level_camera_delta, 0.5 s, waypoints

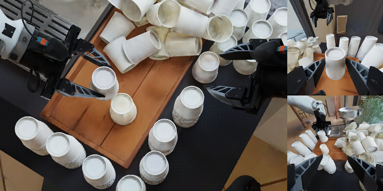R 141 771 263, -77 57 27, 42 15 89, 70. L -81 826 265, 84 44 -31, -36 3 -93, 49. Camera 959, 0 96 28, 100 0 0

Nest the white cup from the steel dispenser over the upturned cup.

R500500500500500500501 L513505487493493495497
